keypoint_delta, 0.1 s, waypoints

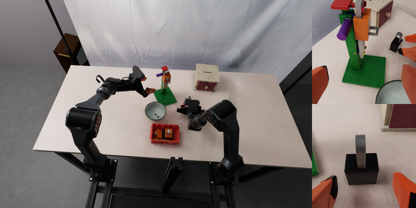R 228 906 580, 6 51 86, 100 -1 -7, 69. L -27 728 598, 74 50 45, 52 -1 -85, 90. Camera 943, 2 84 54, 100 -2 0

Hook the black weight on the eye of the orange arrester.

R500508520491499500500501501 L500499500503500496498501504
